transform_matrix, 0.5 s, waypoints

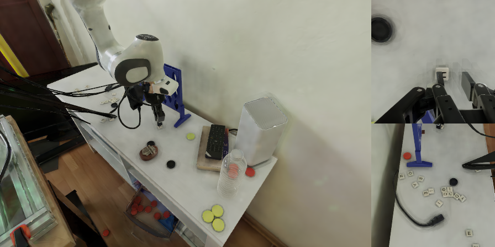R 512 -77 29, 1 1 -100, 38 93 1, 29. Camera 186 -575 569, 50 52 -69, 70 -71 -3
matrix: -0.926 0.378 0.009 0.512 0.378 0.926 0.008 -0.077 -0.005 0.011 -1.000 0.029; gripper: 0.029

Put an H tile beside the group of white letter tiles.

matrix: -0.929 0.370 -0.003 0.510 0.370 0.929 0.003 -0.081 0.004 0.002 -1.000 0.029; gripper: 0.028
